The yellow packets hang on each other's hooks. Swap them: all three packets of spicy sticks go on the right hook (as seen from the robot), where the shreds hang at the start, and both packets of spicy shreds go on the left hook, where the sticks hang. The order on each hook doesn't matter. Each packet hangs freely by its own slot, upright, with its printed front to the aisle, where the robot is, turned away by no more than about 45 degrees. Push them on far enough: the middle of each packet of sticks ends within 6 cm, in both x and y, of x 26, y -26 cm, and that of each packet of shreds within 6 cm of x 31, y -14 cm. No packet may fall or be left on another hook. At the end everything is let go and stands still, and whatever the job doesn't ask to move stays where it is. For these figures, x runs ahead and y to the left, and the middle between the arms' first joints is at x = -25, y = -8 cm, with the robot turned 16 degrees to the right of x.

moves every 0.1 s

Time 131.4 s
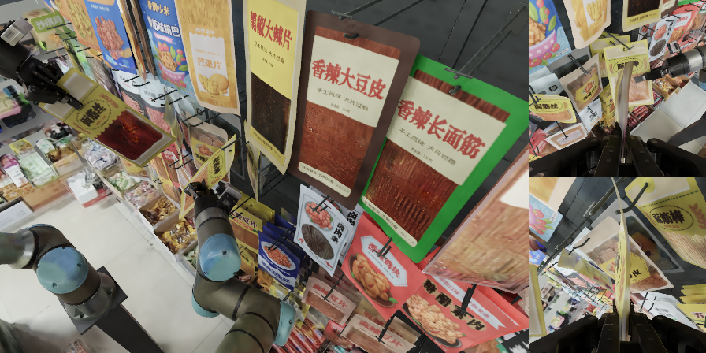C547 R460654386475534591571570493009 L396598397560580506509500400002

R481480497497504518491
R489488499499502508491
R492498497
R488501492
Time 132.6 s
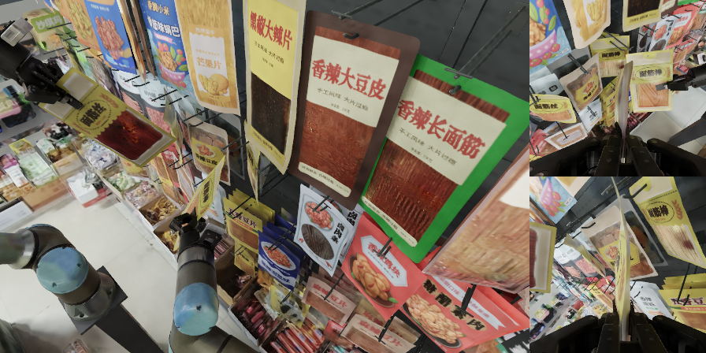C547 R460659364484534593583555494009 L396598397560580506509500400002

R555513475503502473491
R556510478502503473491
R554505485501504477491
R550503491500504480491
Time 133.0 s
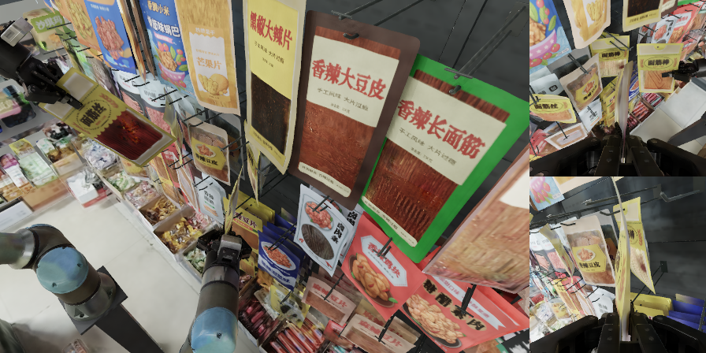C547 R480662357499535594596525491009 L396598397560580506509500400002

R539501506500503489491
R530499518500501495491
R521499523
R517498519
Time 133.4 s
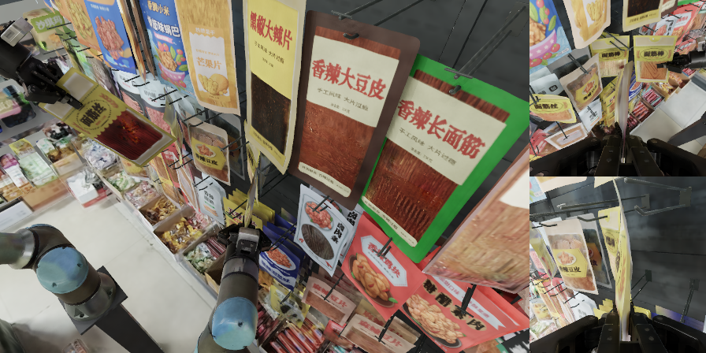C547 R491662362503535594598518490009 L396598397560580506509500400002

R508499510
R503500504
hold
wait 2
R501501502499501501491
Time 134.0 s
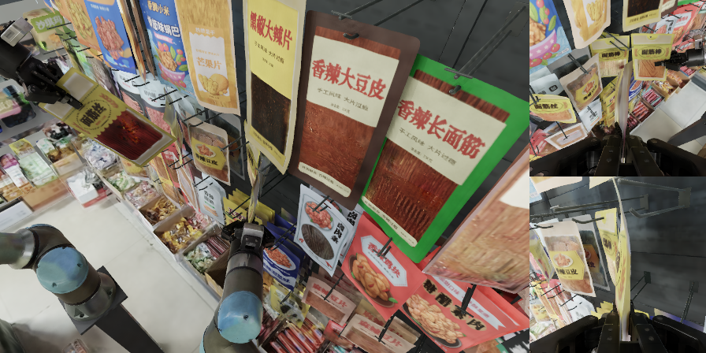C547 R493662364503535594598518490009 L396598397560580506509500400002

R502501504498501502491
R504501503
R505501501
R506501500
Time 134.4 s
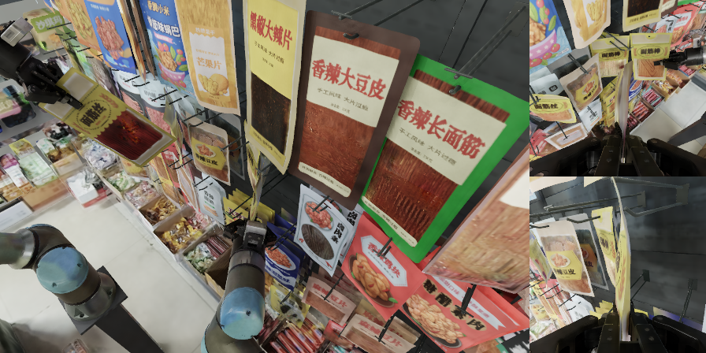C547 R494662365504536593597520488009 L396598397560580506509500400002

R506501500
R505502500
R504502501
R507506507502500498491
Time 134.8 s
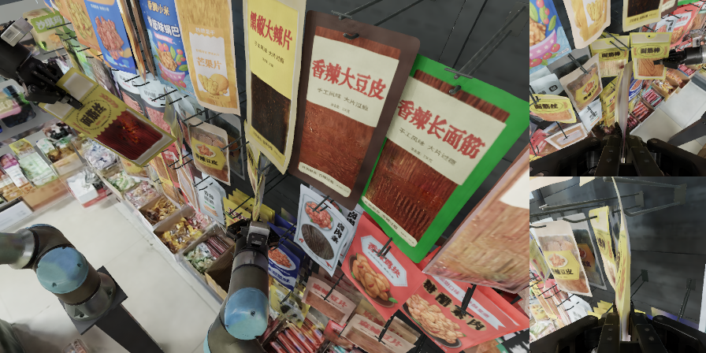C547 R496662365504536593597519489009 L396598397560580506509500400002

R510510512504500496491
R516514518509499492491
R520515521512498488491
R522513522512497488491
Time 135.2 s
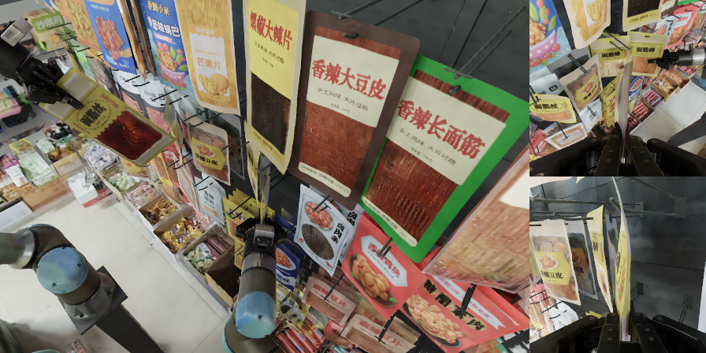C547 R502667372506524597599509492009 L396598397560580506509500400002

R521508521511498490491
R517504518507500494491
R513502516504503497491
R506501509500503499491
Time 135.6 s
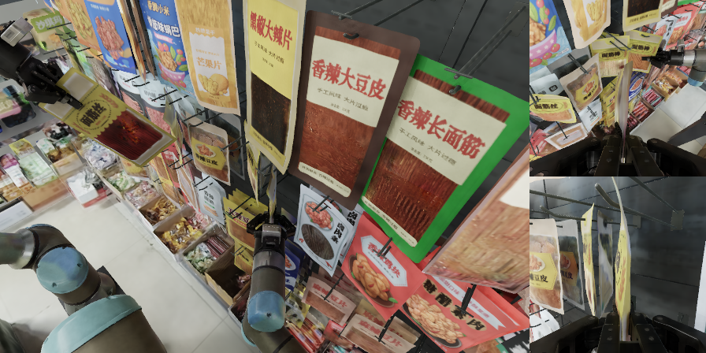C547 R508668378508516598600502491009 L396598397560580506509500400002

R502501504
hold
hold
hold
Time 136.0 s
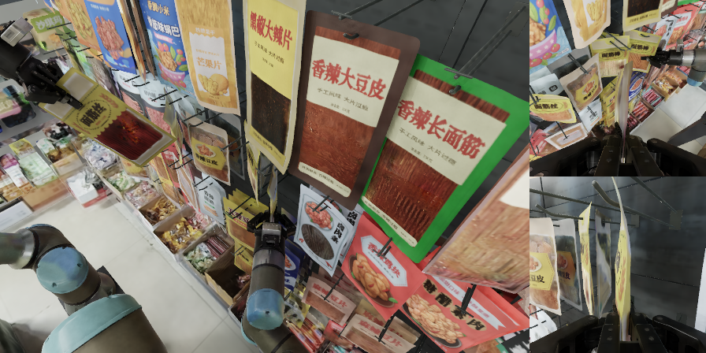C547 R508668378509516598600502491009 L396598397560580506509500400002

R500500500500500500516
R500500500500500500516
R500500500500500500516
R500500500500500500508
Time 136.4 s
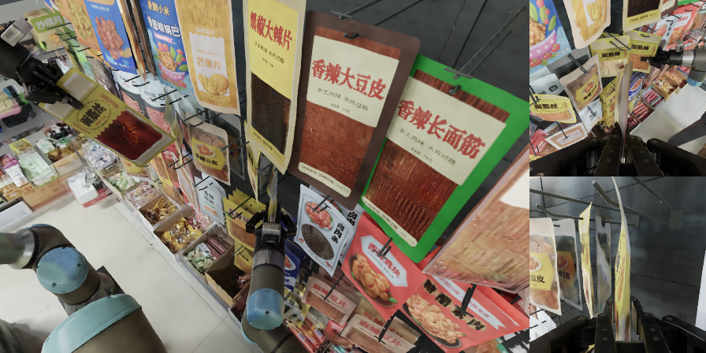C547 R508668378509516598600502491025 L396598397560580506509500400002

hold
hold
hold
hold
hold
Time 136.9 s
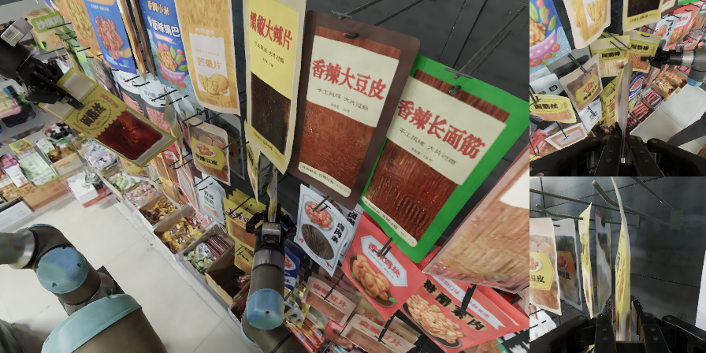C547 R508668378509516598600502491025 L396598397560580506509500400002

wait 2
R499500487
R498500475
R498499461
R497500456
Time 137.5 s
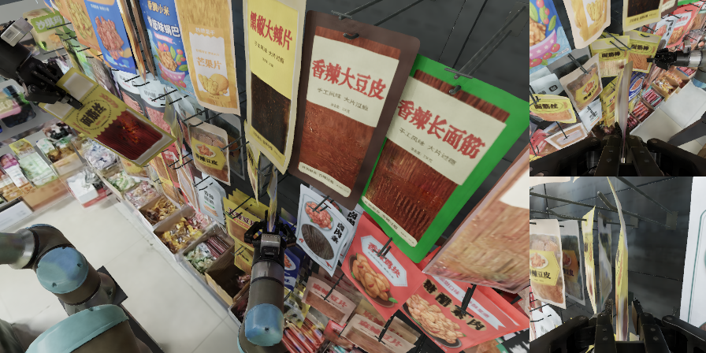C547 R507668369509516598600502491025 L396598397560580506509500400002

R497499452
R496499453
R491492467501502500517
R485486479501505499517
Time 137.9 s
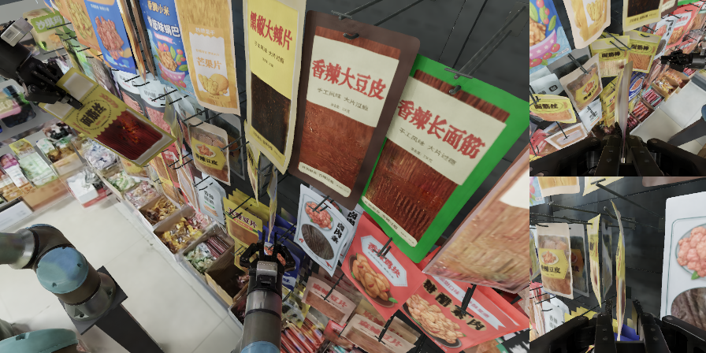C547 R505667354510516598599502489031 L396598397560580506509500400002

R479488500500508499516
R477494511500510499505
R477499521501510500500
R479500520501511500500
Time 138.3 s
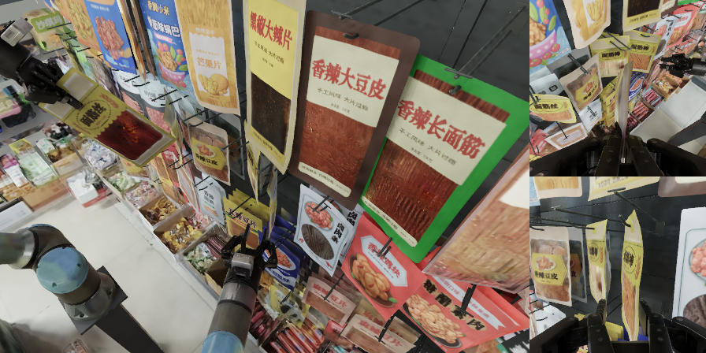C547 R497665358523515596597501477042 L396598397560580506509500400002

R479500520500510500500
R478500520500511500500
R477499522500511500500
R476500524501512499500
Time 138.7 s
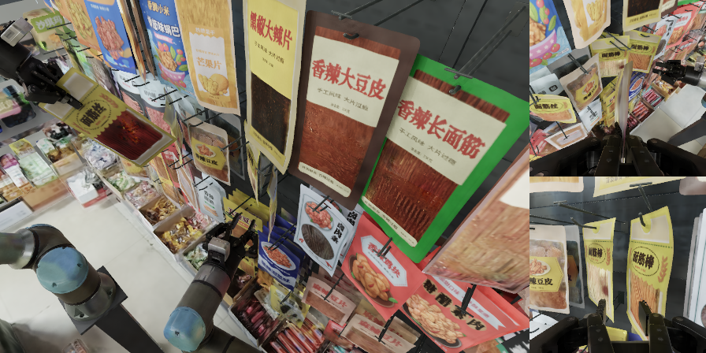C547 R489665365536515592593500463042 L396598397560580506509500400002

R485502534501510499500
R495505544500509499500
R511508552500505500500
R520509553
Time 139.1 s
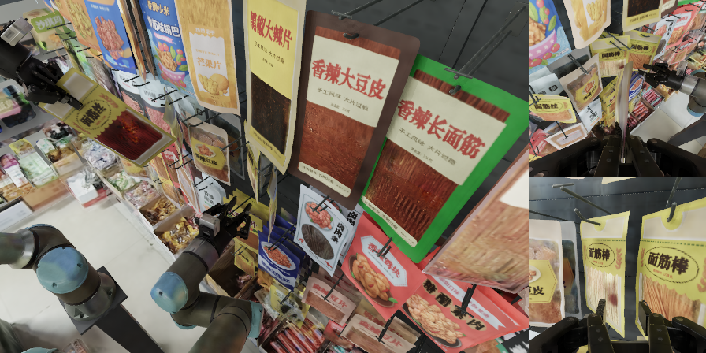C547 R488667382545514588589500454042 L396598397560580506509500400002

R522508542
R516505531
R508503514
R504501506
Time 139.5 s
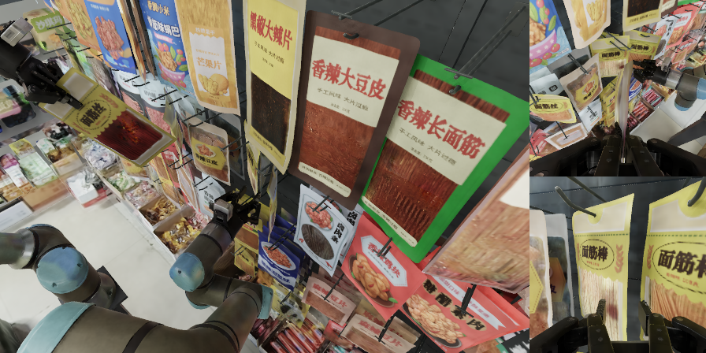C547 R493668392545514588589500455042 L396598397560580506509500400002

hold
hold
R505500511500499500500
R509500522500497500500
R505500527500495500494
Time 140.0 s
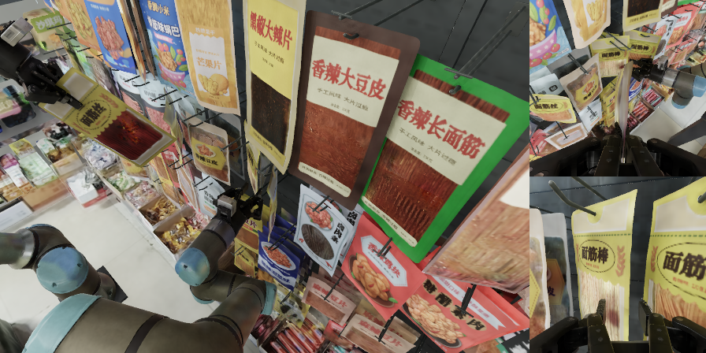C547 R495668396543514589590500457042 L396598397560580506509500400002

R499501524500493500494
R489501516500489500490
R484501511500486500500
R487500511500484501488
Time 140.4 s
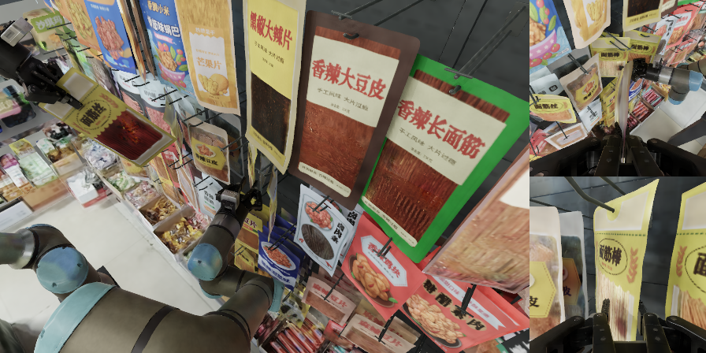C547 R491669403529514595596500470032 L396598397560580506509500400002

R495499515500484502492
R503499519500485503492
R505501519500486503500
R504501513500492502476
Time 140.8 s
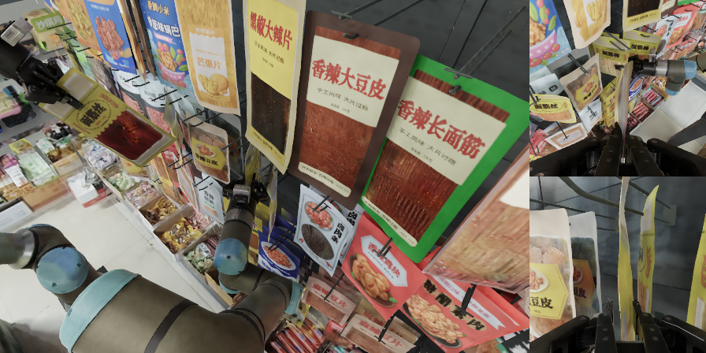C547 R491669409511514598599503489023 L396598397560580506509500400002

R502501505500497501476
R500500500500501500476
R500500500500500500491
R500500500500500500492
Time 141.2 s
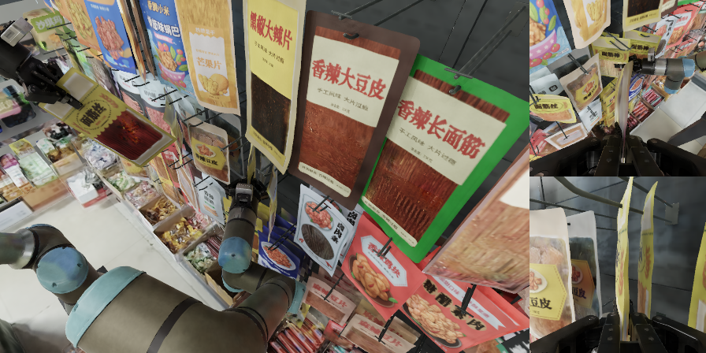C547 R492669409510514598599504490008 L396598397560580506509500400002

R500500500500500500492
hold
hold
hold
